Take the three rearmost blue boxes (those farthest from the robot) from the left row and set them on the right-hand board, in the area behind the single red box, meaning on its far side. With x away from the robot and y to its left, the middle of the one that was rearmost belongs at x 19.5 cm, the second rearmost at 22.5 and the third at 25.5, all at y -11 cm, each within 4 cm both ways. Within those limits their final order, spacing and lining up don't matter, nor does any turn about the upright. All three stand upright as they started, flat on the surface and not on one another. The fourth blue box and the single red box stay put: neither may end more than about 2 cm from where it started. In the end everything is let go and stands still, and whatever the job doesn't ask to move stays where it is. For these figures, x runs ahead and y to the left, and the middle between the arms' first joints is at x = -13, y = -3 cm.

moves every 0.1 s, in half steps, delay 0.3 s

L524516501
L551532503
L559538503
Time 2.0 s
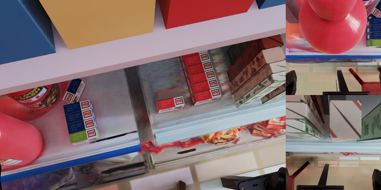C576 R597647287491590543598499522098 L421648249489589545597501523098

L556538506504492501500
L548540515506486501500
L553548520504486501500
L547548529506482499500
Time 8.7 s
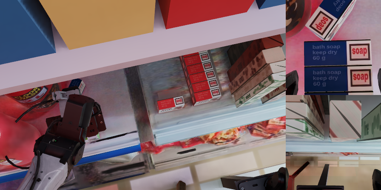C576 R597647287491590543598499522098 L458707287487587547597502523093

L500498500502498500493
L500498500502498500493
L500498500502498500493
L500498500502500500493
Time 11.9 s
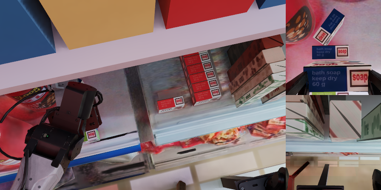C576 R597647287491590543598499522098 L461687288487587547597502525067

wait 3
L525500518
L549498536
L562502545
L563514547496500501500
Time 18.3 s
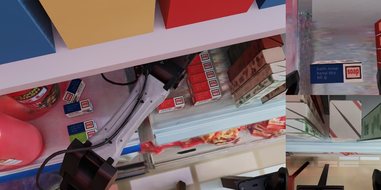C576 R597647287491590543598499522098 L512699322488587548598502521092

L426488463513500499500
L448490486513500499500
L449488491515500497506
L444492483517502498506
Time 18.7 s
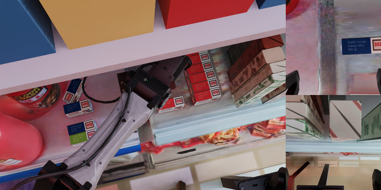C576 R597647287491590543598499522098 L502695310486587547598504521092

L426498465514502501500
L447488482515500499500
L449482489517500498500
L446490484516502500500
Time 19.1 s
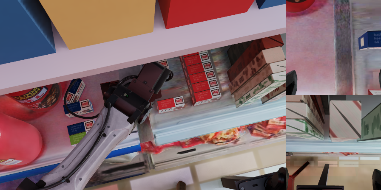C576 R597647287491590543598499522098 L492696305486585550598504521097

L426502465514500501500
L444496477512500501500
L447492482514502501500
L445494481514502501500
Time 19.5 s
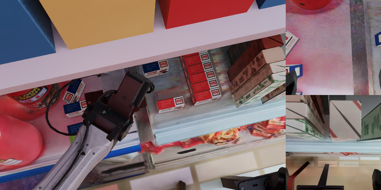C576 R597647287491590543598499522098 L484695301486583554598502521097

L433502469512502503500
L446498478510502500500
L460496485511502498500
L468500489509504498500
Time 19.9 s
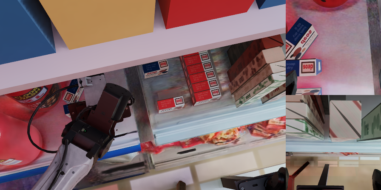C576 R597647287491590543598499522098 L474695295485581557598502522097

L469506483504504499500
L473504484504504499500
L480502489505504497500
L486502491503504497500
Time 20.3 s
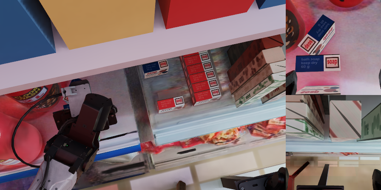C576 R597647287491590543598499522098 L464695291483578560597503524097

L488504491503504497500
L488506491
L486506489
L488506491
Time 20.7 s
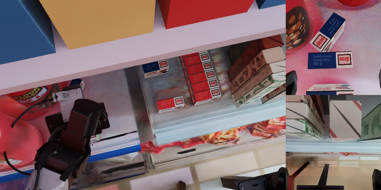C576 R597647287491590543598499522098 L461695289483577561597503524097

L493504496
L498504498
L502504498
L502506498
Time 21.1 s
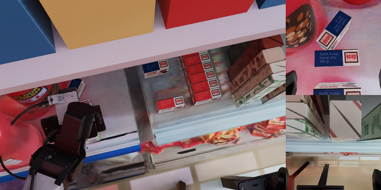C576 R597647287491590543598499522098 L458695287483577561597503524097

L502506498
L502504498
hold
hold
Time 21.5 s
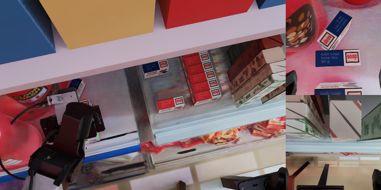C576 R597647287491590543598499522098 L458695287483577561597503523097

hold
hold
hold
hold
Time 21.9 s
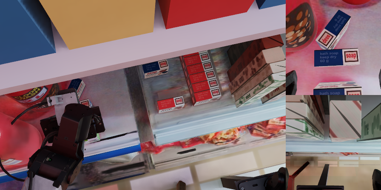C576 R597647287491590543598499522098 L458695287485577562598501522097

L495516515
L491530531
L493532529
L498540526
L501536521
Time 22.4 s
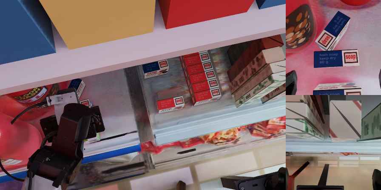C576 R597647287491590543598499522098 L458696288485577563598500522097

L499536522500500500500
L500536520
L500530516
L501526513
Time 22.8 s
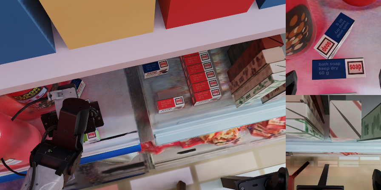C576 R597647287491590543598499522098 L457701291485577562597501522097

L500524508
L501528506
L501530506
L501528506
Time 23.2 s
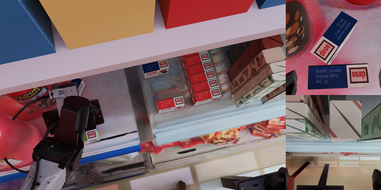C576 R597647287491590543598499522098 L456704293485577563597500523097

L499522504
L500516502
L500514500
L500512500
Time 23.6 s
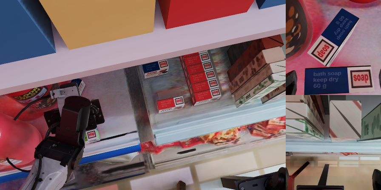C576 R597647287491590543598499522098 L456706294485576563597500523097

L500514500
L500514500
L500512500
L500506500
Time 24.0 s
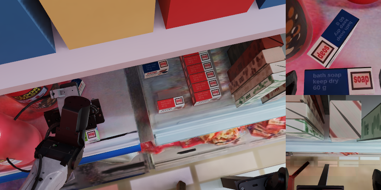C576 R597647287491590543598499522098 L456707294485576563597500523097

hold
hold
hold
L500500500500500500495
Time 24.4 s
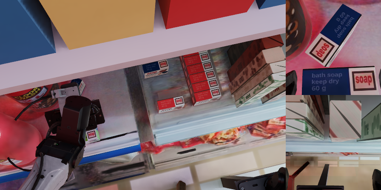C576 R597647287491590543598499522098 L456708294485577562597501522097

L500500500500500500495
L500500500500500500493
L500500500500500500493
L500500500500500500493
L500500500500500500493
L500500500500500500493
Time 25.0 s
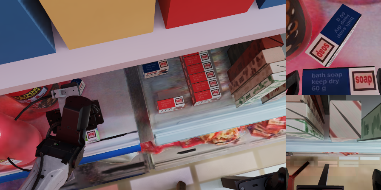C576 R597647287491590543598499522098 L456708294485577562597501522090

L500500500500500500493
L500500500500500500493
L500500500500500500493
L500500500500498500493
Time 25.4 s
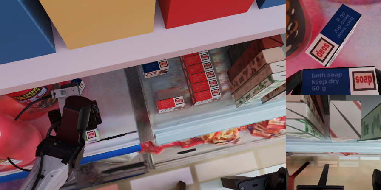C576 R597647287491590543598499522098 L456708294485577562597501522079

L500500500500498502493
L500500500500498502493
L500500500500498502493
L500500500500498502493
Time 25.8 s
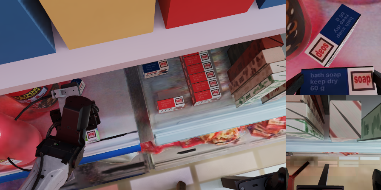C576 R597647287491590543598499522098 L456708294485577562597501522071

L500500500500498502495
L498500502500498502495
L496482499500498502506
L497464497
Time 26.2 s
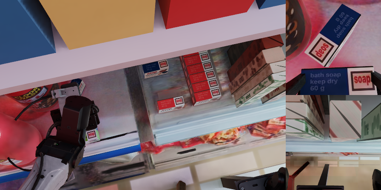C576 R597647287491590543598499522098 L456708294485577562597501522068

L501434494
L508406494
L521378497509500496500
L536370496511500496500
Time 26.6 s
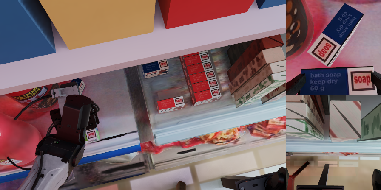C576 R597647287491590543598499522098 L456708294483579560597503523068

L530410492507500495500
L515450487
L499482485
L498484489
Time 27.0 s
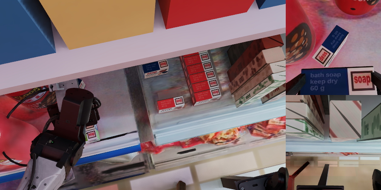C576 R597647287491590543598499522098 L459693295484577562597502523068

L500478498505500497500
L502476500507500495500
L502476502509500496500
L503478505509500496500
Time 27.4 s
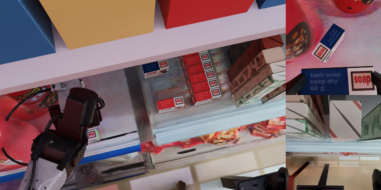C576 R597647287491590543598499522098 L460691293483579559597504523068

L503486505
L503496505
L503500505
L503500505
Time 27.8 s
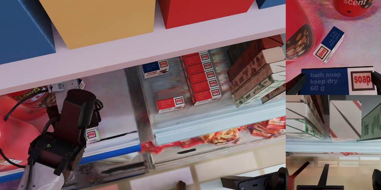C576 R597647287491590543598499522098 L460689292484577561597502523068

L503500503
hold
hold
hold
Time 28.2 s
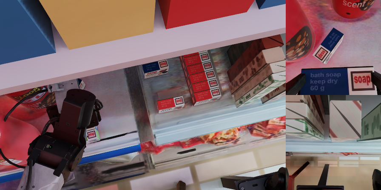C576 R597647287491590543598499522098 L460688293484577562597501523068

hold
L526502510
L554502522
L578502534498502502500
L582502535
L575504531
